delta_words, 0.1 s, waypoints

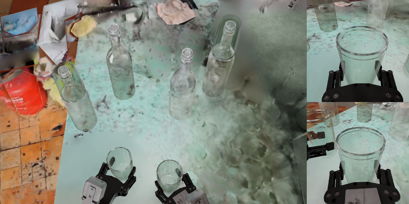R 32 816 237, -50 17 85, 86 0 51, 57. L -95 817 272, 41 17 90, 91 -1 -42, 57. Camera 862, -1 86 50, 100 1 0

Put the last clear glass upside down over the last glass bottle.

R up 30 tipaway 0 close 40 L up 30 tipleft 1 close 42
